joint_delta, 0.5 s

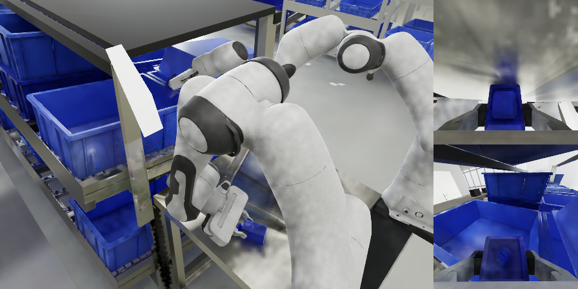R joints 11 47 15 -77 -44 181 84, 777 79 308, 75 41 -52, 41 -90 -13, 46. L joints 18 31 -19 -136 -16 109 30, 287 207 35, -79 -36 -50, 42 -91 0, 41. Camera -106 695 843, 58 -54 -61, -68 -73 0

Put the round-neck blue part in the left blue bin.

R488667642743588246315454 L498507501503502505500459
